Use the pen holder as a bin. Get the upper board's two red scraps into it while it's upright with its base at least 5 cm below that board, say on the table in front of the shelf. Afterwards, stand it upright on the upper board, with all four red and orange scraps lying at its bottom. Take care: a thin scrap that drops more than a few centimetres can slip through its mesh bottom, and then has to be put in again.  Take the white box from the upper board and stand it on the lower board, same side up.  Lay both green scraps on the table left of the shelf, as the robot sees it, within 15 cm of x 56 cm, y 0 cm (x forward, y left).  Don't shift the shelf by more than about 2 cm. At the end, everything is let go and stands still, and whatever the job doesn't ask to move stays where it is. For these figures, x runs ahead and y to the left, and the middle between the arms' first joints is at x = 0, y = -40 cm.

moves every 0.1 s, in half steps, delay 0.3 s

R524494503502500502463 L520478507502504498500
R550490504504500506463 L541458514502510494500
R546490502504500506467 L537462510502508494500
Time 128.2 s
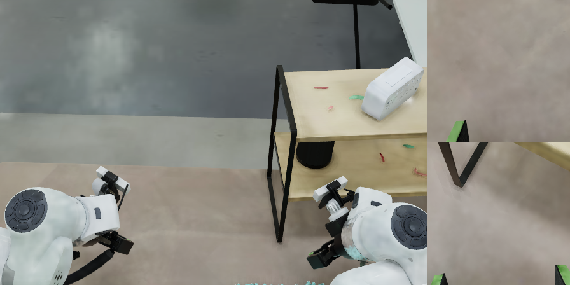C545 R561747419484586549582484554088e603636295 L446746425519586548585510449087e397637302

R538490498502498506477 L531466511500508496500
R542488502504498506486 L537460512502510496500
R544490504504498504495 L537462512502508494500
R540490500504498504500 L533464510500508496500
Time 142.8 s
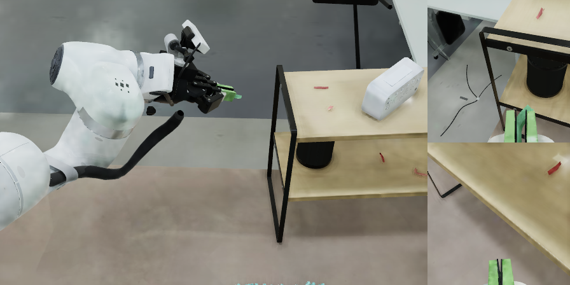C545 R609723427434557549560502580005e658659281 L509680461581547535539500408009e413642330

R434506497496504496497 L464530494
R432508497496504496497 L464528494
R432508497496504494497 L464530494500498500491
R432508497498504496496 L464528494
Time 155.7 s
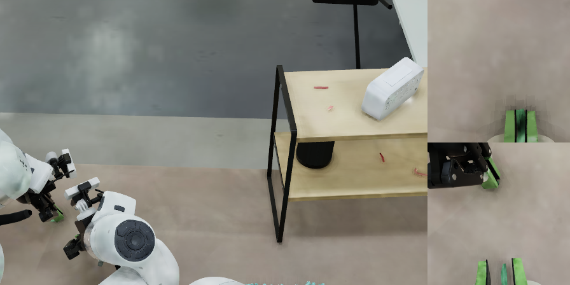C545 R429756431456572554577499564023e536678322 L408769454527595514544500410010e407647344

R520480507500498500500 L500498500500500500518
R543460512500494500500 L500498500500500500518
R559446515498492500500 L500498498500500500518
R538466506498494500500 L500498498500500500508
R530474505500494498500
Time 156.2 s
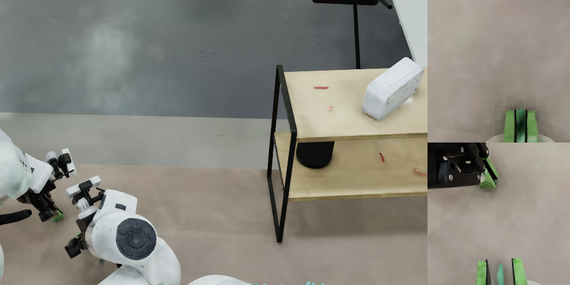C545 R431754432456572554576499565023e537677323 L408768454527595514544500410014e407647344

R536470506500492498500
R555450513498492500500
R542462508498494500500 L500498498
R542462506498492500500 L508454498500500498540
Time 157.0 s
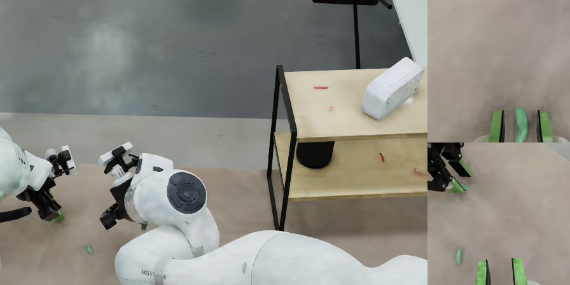C545 R450737438452573548569498572023e554659326 L410763454529595515544501410035e406646341

R569438517500488498500 L600442507511504475529
R577434520498488498500 L590430504509504476519
R575430514498486500500 L592434503509504476510
R573432516498486500500 L596438507509504476500
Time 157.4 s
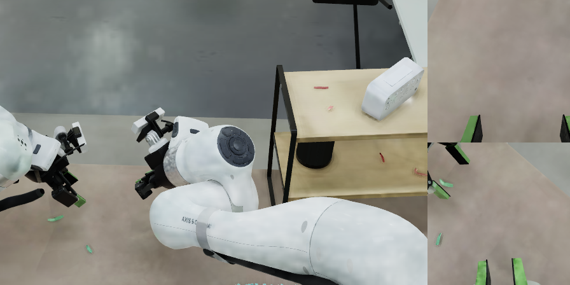C545 R467721443449574544563498578023e568650326 L427746454543589518542499409072e404642333

R571434519498488500500 L596438507509504476500
R561442515498490498500 L574448504507502482500
R551448512498490500500 L554462503505502486500
R545456510500492500500 L544470504503502488500
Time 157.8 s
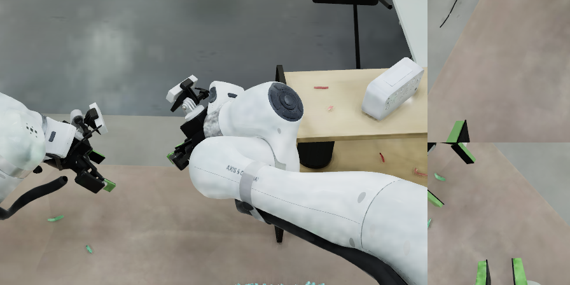C545 R483706448446575538556498583023e579644324 L446731455558578523539498408087e403640329

R547456514500492500500 L546474504503502488500
R551454512498492498500 L544476504503502488500
R549452512498490500500 L542482504506502490500
R547452514498490500500 L542482506506502490500
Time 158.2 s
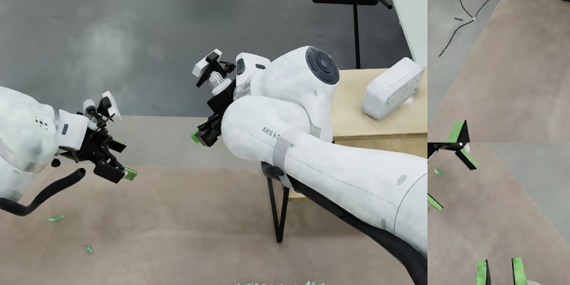C545 R495695451444575535551498586023e584643323 L458723456566571524537497407087e404640327

R547454514498492500500 L546484506503500488500
R547454514500492500500 L544486508503500488500
R547454514500492500500 L546490508505502488500
R549456514498490500500 L550490508505502488500
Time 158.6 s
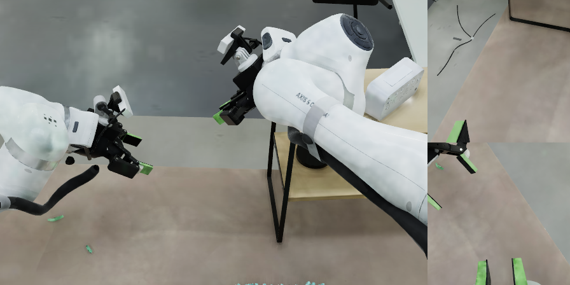C545 R507684455443576530545499589023e588642324 L469718456573563525535497407087e405640328

R543458514498490500500 L546494506505502488500
R545462516500492500500 L552494507505502488500
R549464516500492498500 L560494507505502486500
R535474510500494500500 L544498508504500490500
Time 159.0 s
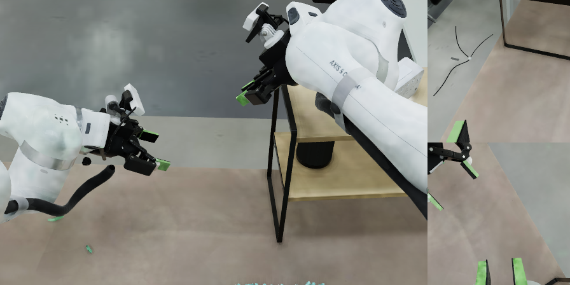C545 R518674457442577527540499592023e590642326 L478716456579556526534497406087e408641329

R535480512498492500500 L546500508505500488500
R541488514500490500500 L556496505507502484500
R559488519498490500500 L576500506507502482500
R561490517498490500500 L573504510507502484500
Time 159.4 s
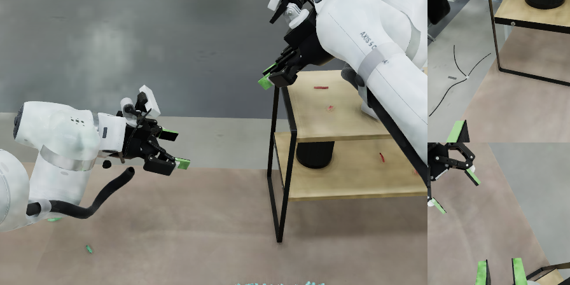C545 R526669460441577524536498593023e591644330 L488715457583548527532497405087e411642332

R553502517500490500500 L569498511507502482500
R553508519500490500500 L568498507507502482500
R557512517500490500500 L570500507507502482500
R555512517498490500500 L573498508507502482500
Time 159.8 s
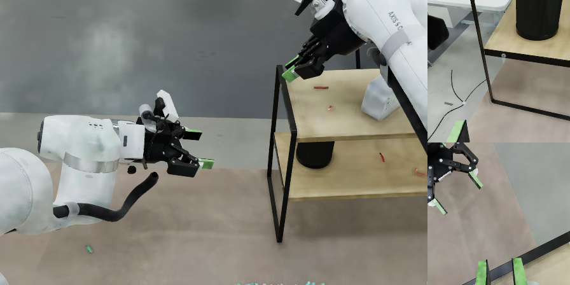C545 R538668463441578520531499595023e592646335 L501715457589537527530498405087e414644336

R529508511500494502500e517512521 L540500508506502490500
R524508509500494500500e517510519 L534500508504502492500
R526508509502494500500 L536494504504502490500
R535510510500494500500 L548500504505500488500
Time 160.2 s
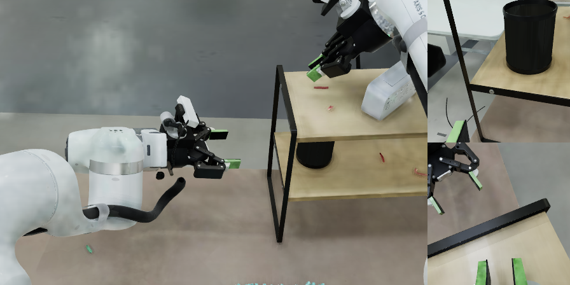C545 R550671467440579516525500597023e594649341 L515715458593525527528499404087e419648340

R518506507 L528506505504500494500
R510502504500496500500 L518498505502500494500
R510500504 L518494505502502494500
R516504505500496500500 L524502503502502494500
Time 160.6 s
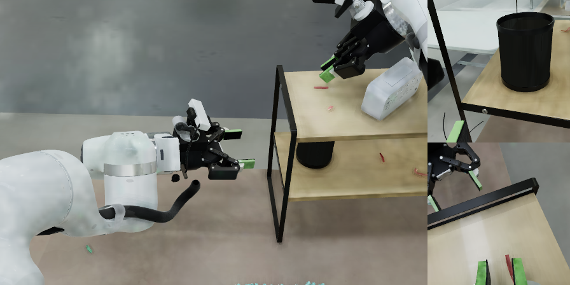C545 R557673469440579513522500598023e597652345 L523715458595518527528500404087e422650344

R512504505 L522504505502500494500
R508500504500496502500 L516498503
R510502504 L516498503502500496500
R512502503500496502500 L516500503
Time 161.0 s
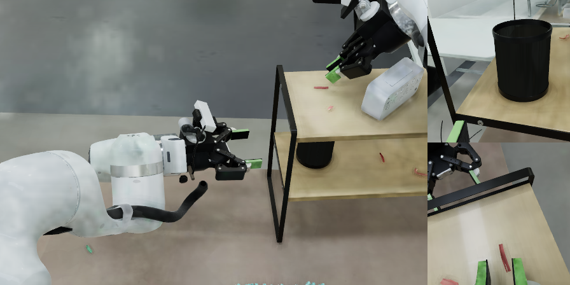C545 R559674470440579512520500598023e598653347 L527714459595514526527499404087e424652345

R508502504 L516502505502500496500
L510502502
L506500502
hold
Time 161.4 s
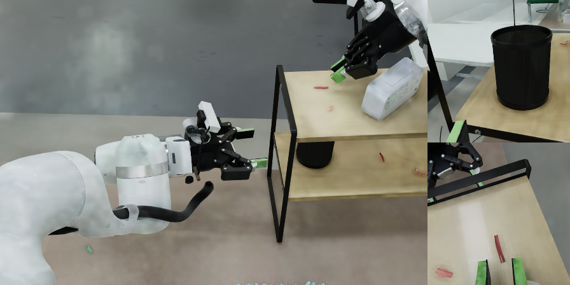C545 R562675471440579511518500598023e599654348 L529714459596512526527500404087e424653346

hold
hold
hold
R490508502 L524506507502500494500
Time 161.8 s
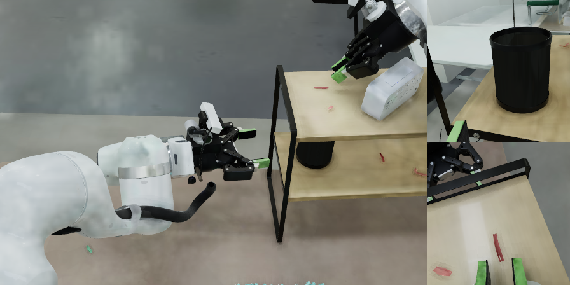C545 R562675471439579511518500598023e599655349 L530714459596511527527500404087e425654347

R482518503 L547510512504500490500
R478524505 L563516517504500490500
R482522503 L559510517504500492500
R486518501 L555502517502500494500
R486518501 L555504517502500496500
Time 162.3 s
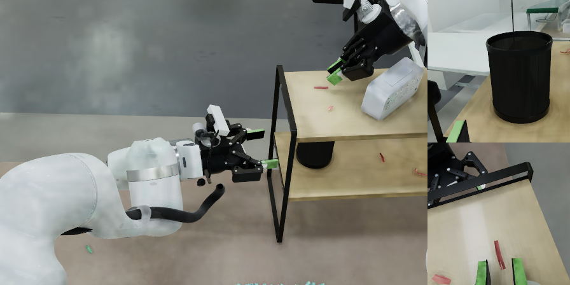C545 R559677471439579511518500598023e598655349 L536716460596506526526500404087e428657349

R488518501 L555502517
R494514500 L545500516
R498510500 L535498514
R498506500 L516498509
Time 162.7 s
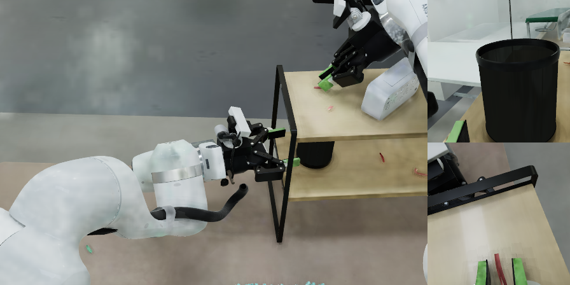C545 R556681471439578511518500598023e597654348 L548717463597502526526500403087e434664354

L514502507
L516500505
L520500505
R502502500 L518502505
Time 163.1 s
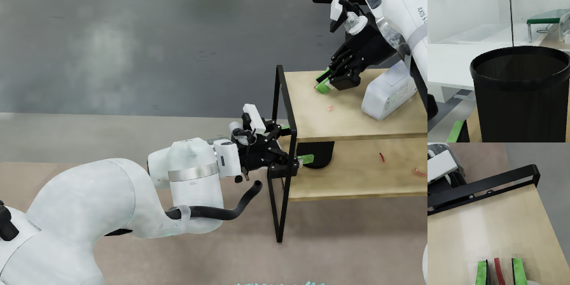C545 R555683471439578511518500598023e597653347 L554717465596501526526500403087e438669356

L514502505
L514500505
L514500503
L508500504
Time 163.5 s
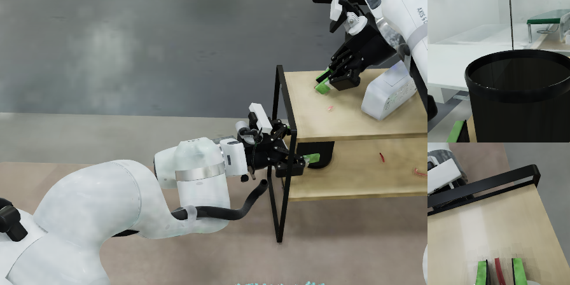C545 R555683471439578511518500598023e597653347 L558717466596501526526500404087e439671357

R500502500500498498478 L504500502498500500460
R500504500500498498478 L502502502498500500460
R500504502500500500482 L502500502500500500460
R500504504500500500492 L500500502500500502460
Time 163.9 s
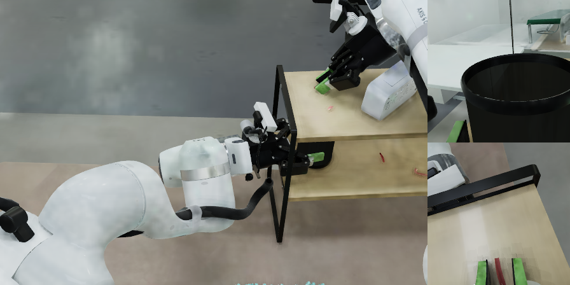C545 R555683471439579511518500598021e597653347 L560717467596501526526500404085e440672358

R500504502 L500502500500500502460
R502504502 L500502500500500502460
hold
hold
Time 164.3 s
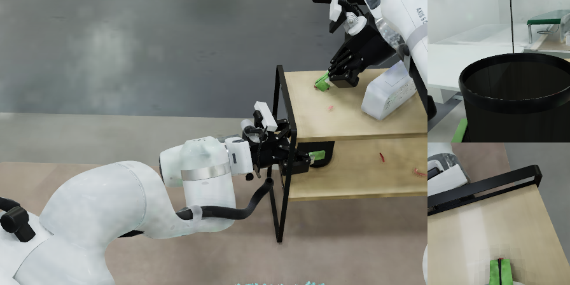C545 R555683471439579511517499599003e597653347 L560717467596502526526500404080e440672358

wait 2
R513478489 L482494493
R525452479 L463486488
R525444475 L459484488
R508454462494508498498 L455488484
R494468452490514494498 L451500482
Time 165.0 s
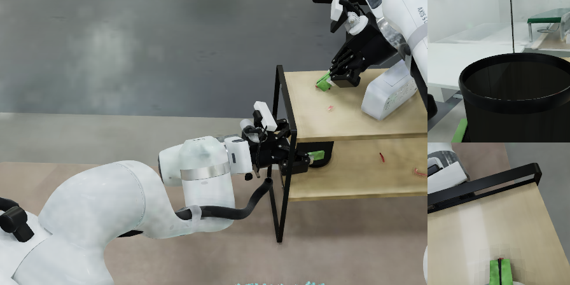C545 R557681470440579511517499599003e597653346 L558716467596503527527500404080e439671357

R492472458494510494498 L459498484
R484482457492514492498 L453490486
R472504457485522489498 L449496482
R453502444483524485498 L431496479
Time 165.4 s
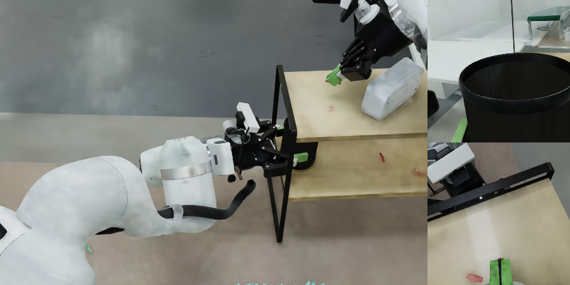C545 R558671462442581511522503597003e598649340 L549715464596503527527500404080e434664354

R457492440485526487498 L431492477
R469498443483526487498 L439496475
R465504446483526487498 L441498473
R459500446483524487498 L442500463500506498490
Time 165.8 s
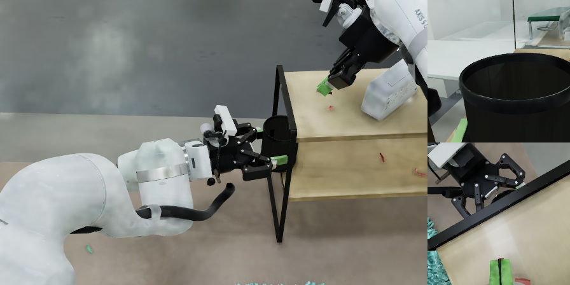C545 R550670450452587510540511591003e596643330 L536715461596503527527500404080e427657350

R461498444483524487498 L446502455500508498490
R465500444483526487498 L455508446500510498490
R461502446483526487498 L463508444502510498490
R457508448483528487498 L469508439502510498490
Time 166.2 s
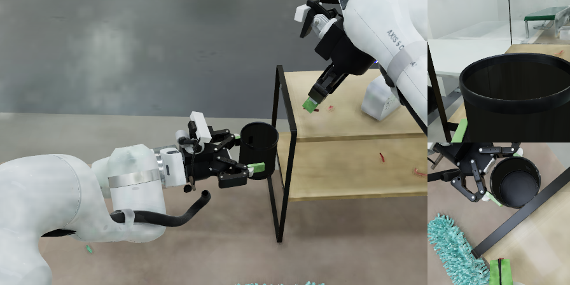C545 R543671440461592507555517582003e595641324 L526715455597503525525500403080e422652346

R458510452481528485498 L467508440500510498490
R458516458481528485498 L467508438500512498490
R456520464479528485498 L467506440500512498490
R455526472481530485498 L467508442500512500490
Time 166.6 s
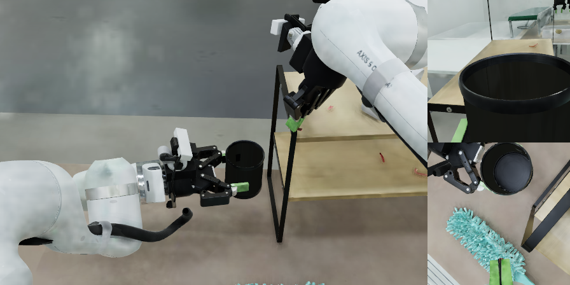C545 R535673429472596501572520566003e593640321 L519718444598502518518500402080e418648342

R453528474481530485498 L469508439502510500490
R453530478481528485498 L469508441502510498490
R455532482479528485498 L469510439500510498490
R453536486479528485498 L467510442500512498490
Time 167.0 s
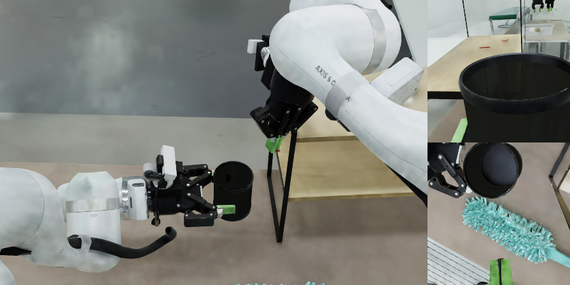C545 R524679421483598491588519544003e587643325 L512721430600503509509500400080e414645337

R451536484481528485498 L467506440500512498490
R451534484481528485498 L480502465500506498490
R451534484481530485498 L493496488
R451538486479528487498 L502492502
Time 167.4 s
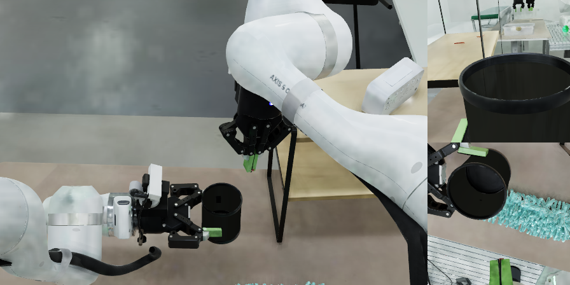C545 R516687418491598480596514524003e580648332 L506724419600503502502500400080e411643334

R453540486481526487498 L500496502
R465546490486520491498 L500496502
R474552491490514493498 L500496502
R488554495496508498498 L500496502
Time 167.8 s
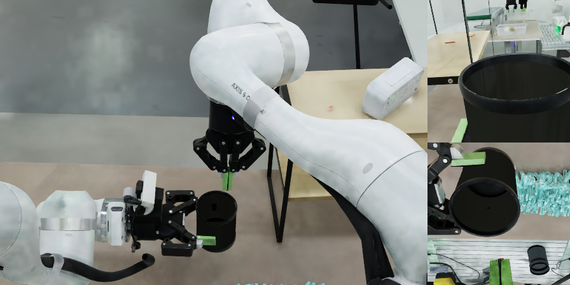C545 R506696414497595468600504502003e571656340 L505724416600502500500500400080e410642333

R494548498 L500496502
R502536498 L500496502
R502516498
R500516500
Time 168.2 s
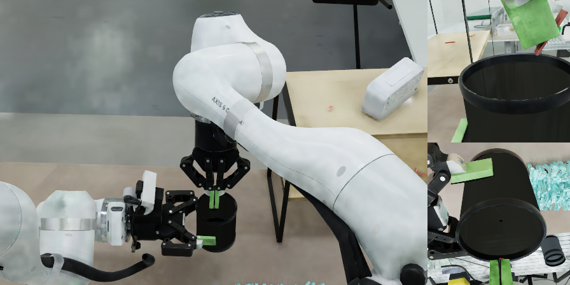C545 R501708413498593463600500493003e568660343 L505724416600502500500500400080e410642333

R500518500
R500520500
R500514500
R500510500
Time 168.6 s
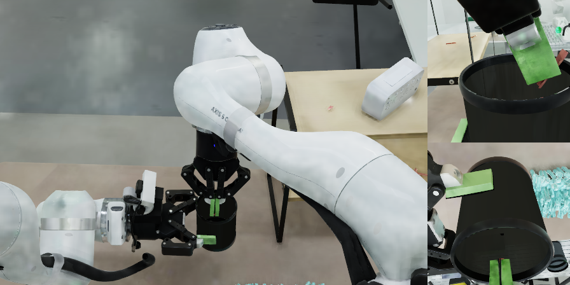C545 R501713413498593463600500493003e569658341 L505724417600502500500500400080e410642333

R500512500
R500512500
R500510500
R500504500
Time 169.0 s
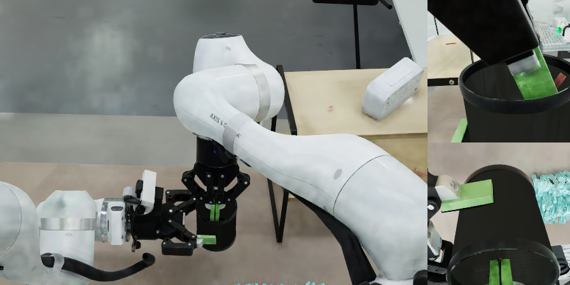C545 R501717413498593463600500493003e569657340 L505724417600502500500500400080e410642333

hold
hold
hold
hold
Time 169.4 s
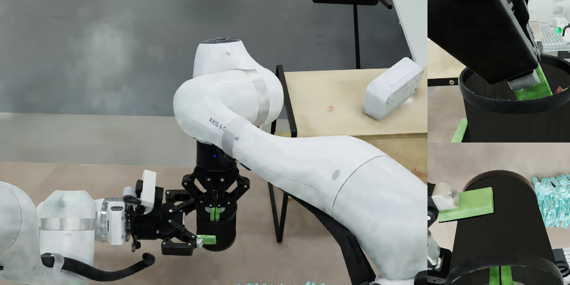C545 R501719413498593463600500493003e569657340 L505724417600502500500500400080e410642333

hold
hold
R500498500500500500514
R500498500500500500510
R500498500500500500507
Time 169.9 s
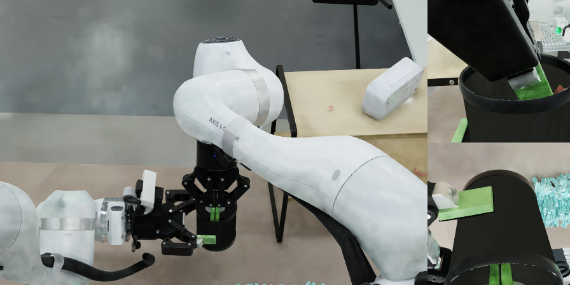C545 R502718413498593463600500493003e569657340 L505724417600502500500500400080e410642333

R500498500
R500450500
R500400500
R521378513510504498512
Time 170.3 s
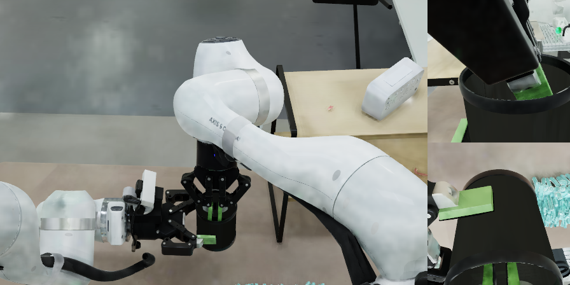C545 R502718413498593463600500493013e569657340 L505724417600502500500500400080e410642333

R540398530520508493512
R554418539528510491509
R558414539530510491500
R562414541532510490500
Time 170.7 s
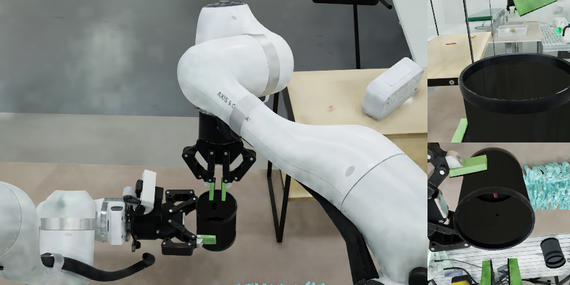C545 R506697416498596471600499490024e570657341 L505724417600502500500500400080e410642333

R564416543534510490500
R562430543534510490500
R560442541534510492500
R558466541532510492500
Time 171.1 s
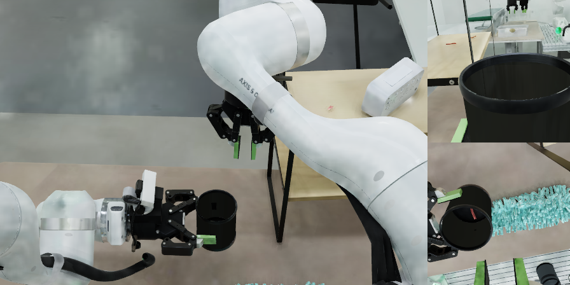C545 R519678425503600494598496482025e574652336 L505724417600502500500500400080e410642333

R556480539530508491500
R554498537530508491500
R556504539530510493500
R558516537530510493500
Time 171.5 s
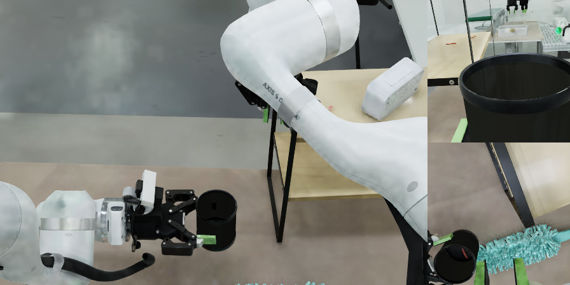C545 R530668433508599515597495475025e580646328 L505724417600502500500500400080e410642333

R558520535530508493500
R529516521518504495500
R525514517516504497500
R529508523518506495500
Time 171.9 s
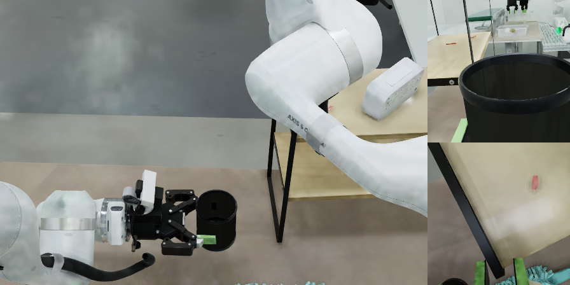C545 R542669441516592534594496467025e588640319 L505724417600502500500500400080e410642333

R535518524520504495500
R518512509510502498500
R514504509510502498500
R515504511510504498500
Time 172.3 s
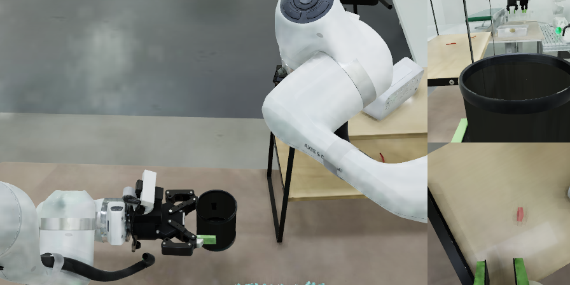C545 R549672446520587546593497463025e594638314 L505724417600502500500500400080e410642333

R517508511510504498500
R514506509508502498500
R510502509508502498500
R510506507506502500500
